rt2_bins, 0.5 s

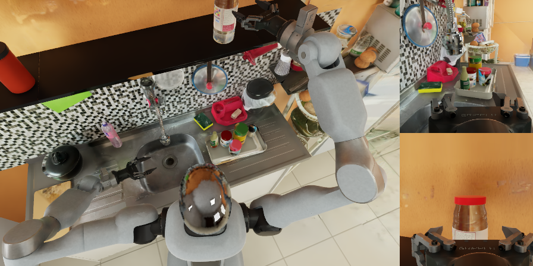R 565 -162 836, 83 56 0, 56 -83 0, 100. L 320 242 209, 46 -86 -21, -88 -47 0, 66. Camera -177 11 1243, 54 -1 -84, -5 -100 -2

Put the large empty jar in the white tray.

0 172 157 127 128 128 128 2 128 128 128 128 128 128 89
